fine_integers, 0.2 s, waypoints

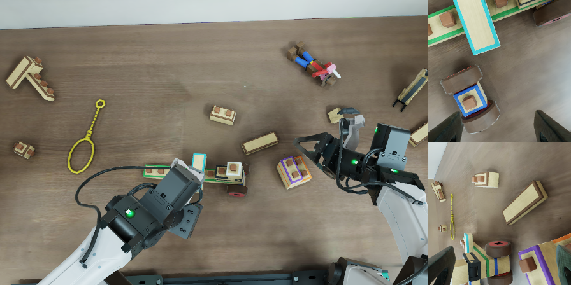R 295 -192 119, 52 66 -55, -13 -57 -81, 74. L 168 92 121, 25 -23 -94, -46 -88 10, 53. Camera 29 31 896, 35 -1 -94, -3 -100 0
29486,-19195,11896,-21490,4530,-5236,7420,16804,9186,12058,28590,-6691,4444,5285

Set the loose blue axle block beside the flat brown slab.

29511,-19177,11887,-21511,4514,-5227,7453,16409,10799,11560,30357,-3030,4444,5298
